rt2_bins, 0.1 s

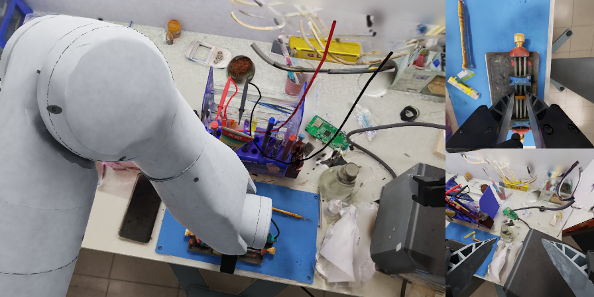R 352 -305 264, 54 13 -83, 25 -97 1, 82. L 223 6 25, 1 1 -100, -100 1 -1, 19. Camera 121 2 790, 38 7 -92, 18 -98 0

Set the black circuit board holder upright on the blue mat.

0 128 128 128 128 128 128 1 128 128 128 128 128 128 241
